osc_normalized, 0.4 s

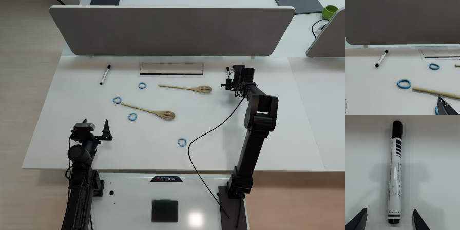R 554 -356 44, 69 4 -72, 5 -100 -1, 42. L 248 300 162, 100 -3 -7, -3 -100 3, 88. Camera -154 -35 966, 48 1 -88, 1 -100 0

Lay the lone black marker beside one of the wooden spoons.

[0.071, -0.004, -0.179, -0.002, 0.010, 0.000, 0.18, 0.000, 0.000, 0.000, 0.000, 0.000, 0.000, -1.00]
